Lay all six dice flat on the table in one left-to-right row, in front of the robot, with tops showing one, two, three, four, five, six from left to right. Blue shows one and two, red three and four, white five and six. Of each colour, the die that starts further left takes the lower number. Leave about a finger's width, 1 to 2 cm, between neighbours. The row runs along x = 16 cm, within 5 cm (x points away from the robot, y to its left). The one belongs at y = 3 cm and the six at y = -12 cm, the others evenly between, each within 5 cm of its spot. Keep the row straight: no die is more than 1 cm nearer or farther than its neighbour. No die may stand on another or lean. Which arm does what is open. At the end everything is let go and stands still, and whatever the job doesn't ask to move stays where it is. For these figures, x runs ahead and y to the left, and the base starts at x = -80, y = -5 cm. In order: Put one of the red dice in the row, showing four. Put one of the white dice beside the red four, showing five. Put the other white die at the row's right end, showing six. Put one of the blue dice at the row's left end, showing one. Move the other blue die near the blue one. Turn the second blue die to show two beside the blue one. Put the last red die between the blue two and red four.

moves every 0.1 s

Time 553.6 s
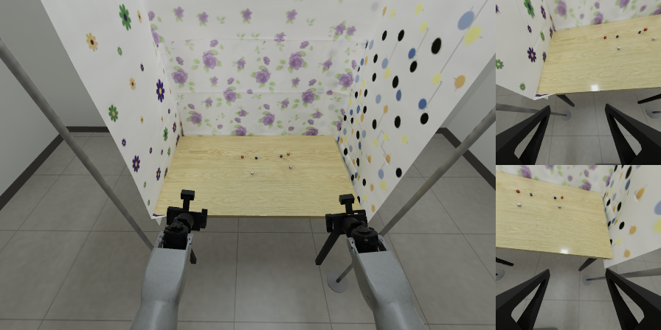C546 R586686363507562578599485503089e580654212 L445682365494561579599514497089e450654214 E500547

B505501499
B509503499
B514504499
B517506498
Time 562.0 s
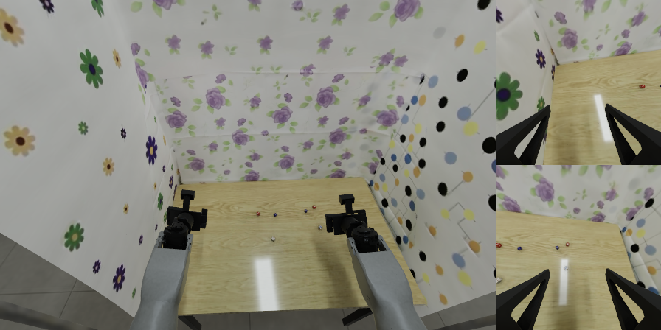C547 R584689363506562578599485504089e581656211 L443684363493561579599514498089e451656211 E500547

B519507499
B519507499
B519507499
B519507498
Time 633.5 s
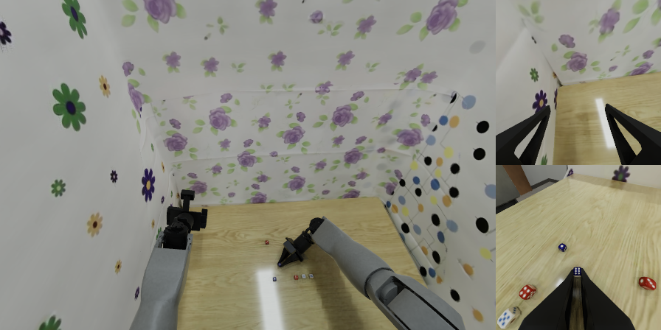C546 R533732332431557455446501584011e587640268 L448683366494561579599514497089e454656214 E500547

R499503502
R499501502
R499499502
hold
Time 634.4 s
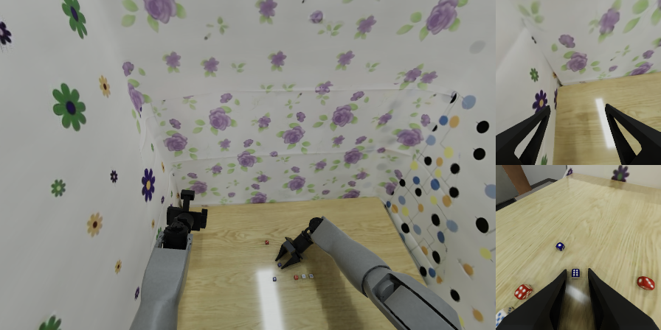C546 R533732333431557455446500584035e585639269 L448683366494561579599514497089e454656214 E500547

hold
hold
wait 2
R502496499
R503492498
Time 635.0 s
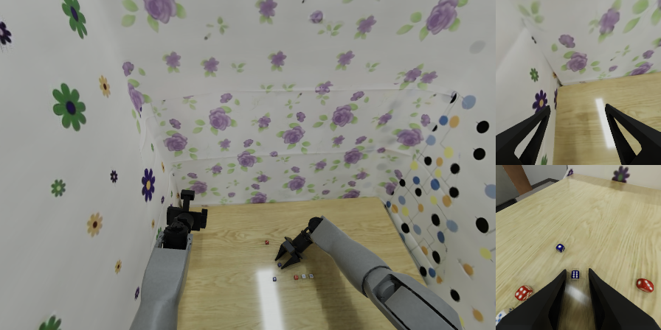C546 R532731333432557455445500584035e585639269 L448683366494561579599514497089e454656214 E500547

R503488498
R504486499
R503486500503501496500
R502486501506500492500
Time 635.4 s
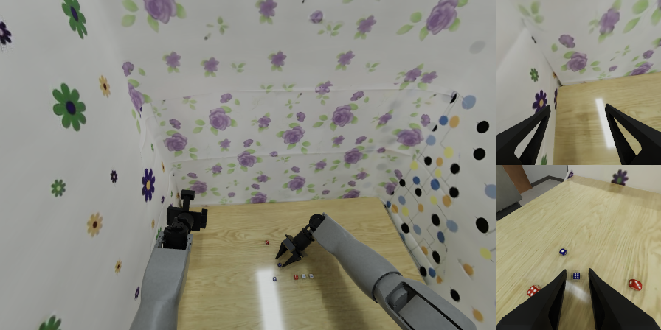C546 R532725333434561456445501584035e593641264 L448683366494561579599514497089e454656214 E500547

R502492500509500488500e532498487
R503499498510500485500e529497489
R505501499510500484500
R504499501510501485500
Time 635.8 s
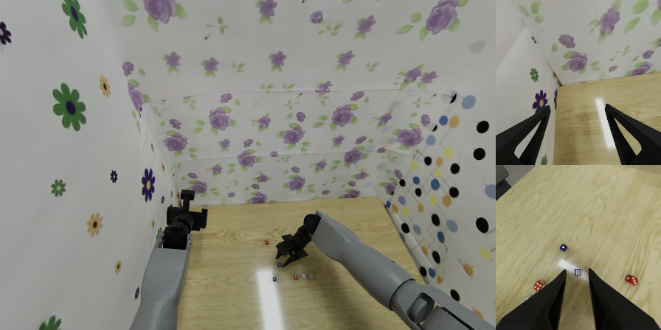C546 R533725332449579466445501584035e603640260 L448683366494561579599514497089e454656214 E500547

R501499500511500484500
R500499500511500484500
R500500499510500485500
R500500500510500485500
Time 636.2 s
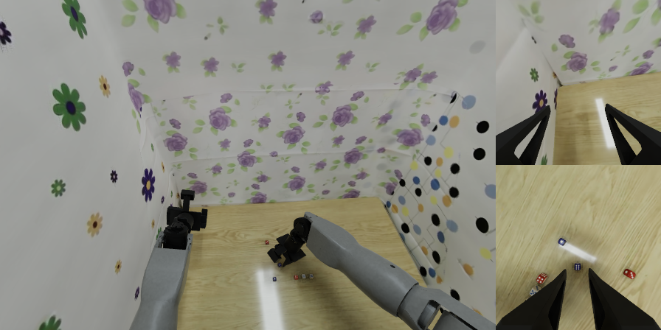C546 R533725333467592477445501584035e606640258 L448683366494561579599514497089e454656214 E500547

R500499500511500485500
R499498501511500485500
R499498501511500485500
R499498502511500484500
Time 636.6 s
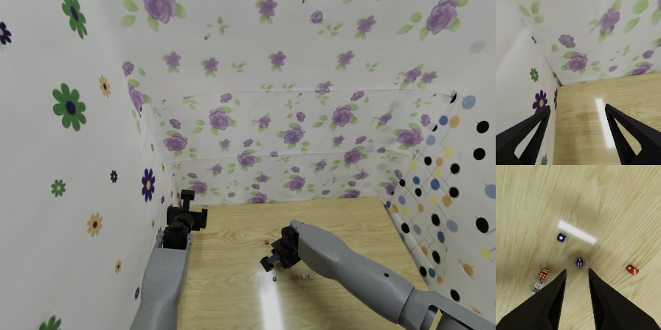C546 R535726332493600494446501584035e607640258 L448683366494561579599514497089e454656214 E500547

R498498503511500485500
R498499503511500485500
R496499502510500485500
R495500501510500485500
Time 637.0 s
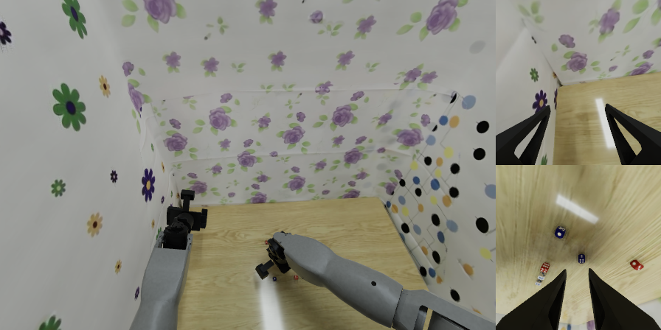C546 R536727332517598510446501584035e604640259 L448683366494561579599514497089e454656214 E500547

R495500503511500485500
R496501503511500485500
R498502503510500485500
R498501503510500485500
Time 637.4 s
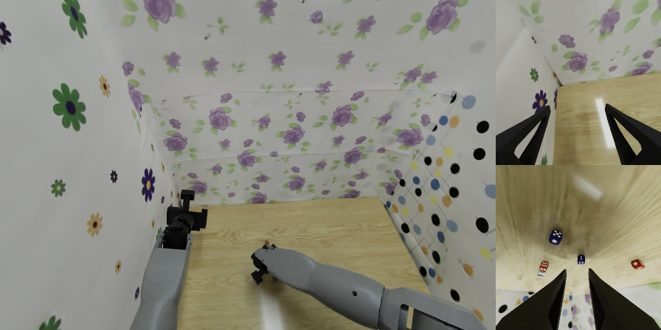C546 R536728332539589524445501584035e598641262 L448683366494561579599514497089e454656214 E500547

R497501503509500488500
R495501503507500491500
R497500503503500496500
R499499503
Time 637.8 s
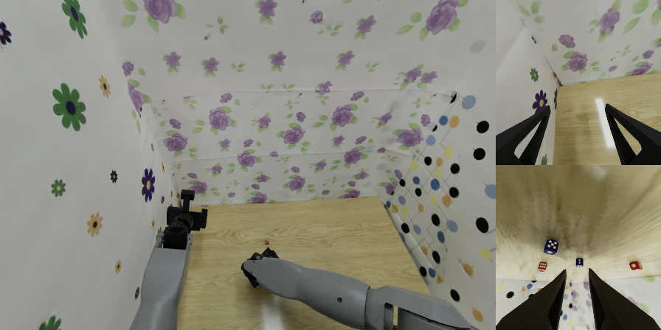C546 R534729332548582531445501583035e593641264 L448683366494561579599514497089e454656214 E500547

R500499502
R501499502
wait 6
R500503500
R500506500500501500500
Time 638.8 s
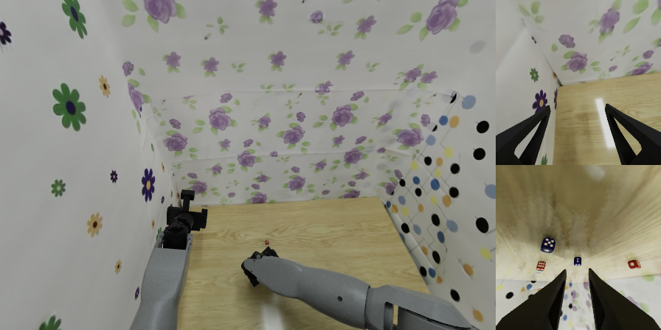C546 R535729333548582531445500584035e593641264 L448683366494561579599514497089e454656214 E500547

R500506500
R499507499
R496508498
R496509497
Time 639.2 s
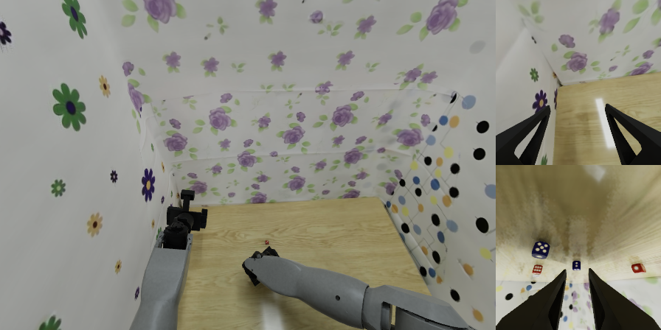C546 R535731334549582531446500584035e592641264 L448683366494561579599514497089e454656214 E500547

R498507497e492506492
R499505498e494506492
R498504496
R498503496
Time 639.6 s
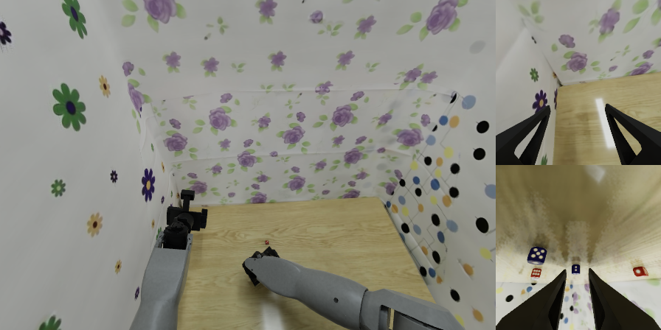C546 R535732334548582531447500585035e591643262 L448683366494561579599514497089e454656214 E500547

R498502497
R498501498
R498501498
R498501498
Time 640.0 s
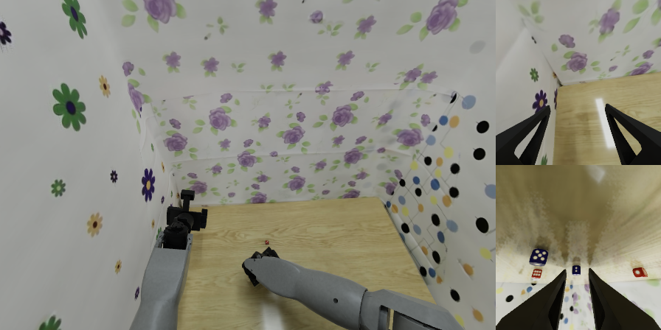C546 R535732334548582531446500584035e590643262 L448683366494561579599514497089e454656214 E500547

R499501498
hold
hold
hold
hold
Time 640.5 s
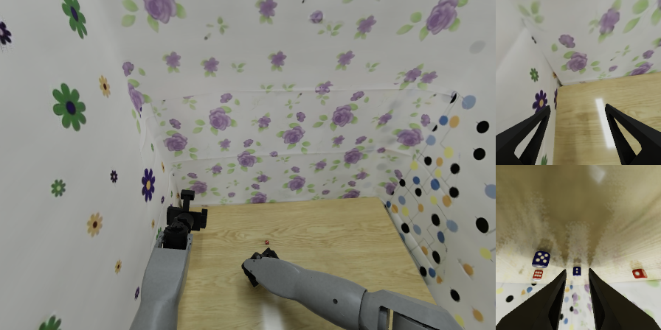C546 R535733333548582530446500584035e590643262 L448683366494561579599514497089e454656214 E500547

R500500500500501500473
R500500500500501500473
R500500501500500500486
hold
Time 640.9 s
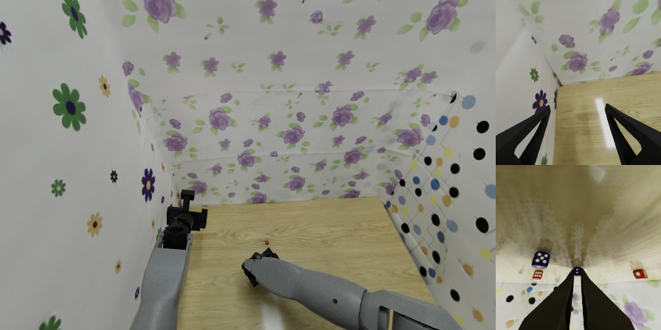C546 R535733333548582530446500584011e590643262 L448683366494561579599514497089e454656214 E500547

hold
hold
R499496500
R500493500
R501488500
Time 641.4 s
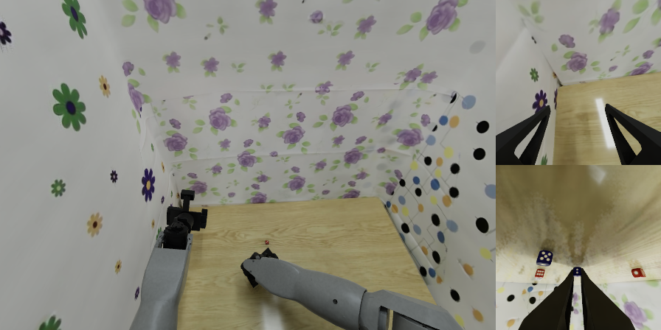C546 R534731332548582530446501584011e591643262 L448683366494561579599514497089e454656214 E500547

R501484501
R503483502498502503500
R503484501496504508500
R503490498493506513500
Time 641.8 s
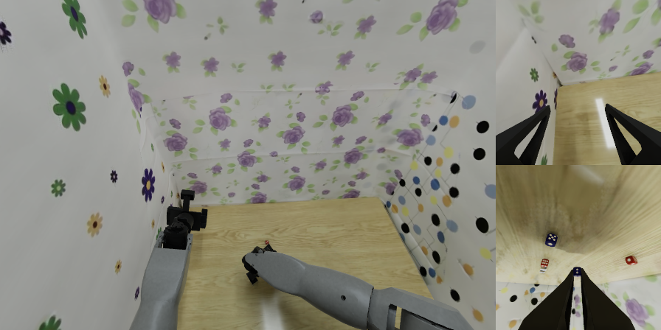C546 R533726332544586526449501586011e594642262 L448683366494561579599514497089e454656214 E500547

R505497496492506515500
R505503491491506516500
R505505487491506516500
R504504487491507516500
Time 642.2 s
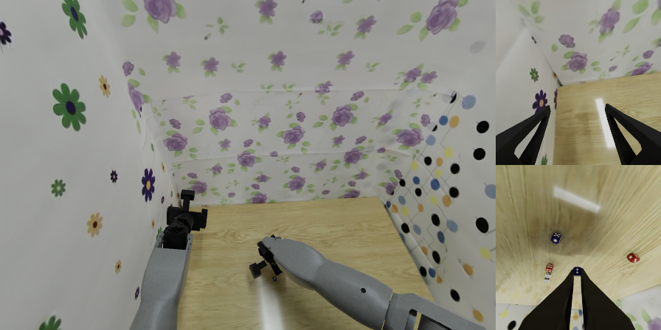C546 R533725331522597510458500591011e601642257 L448683366494561579599514497089e454656214 E500547

R503503489492507516500
R503502491493507517500
R503502490493506517500
R504503489493506517500
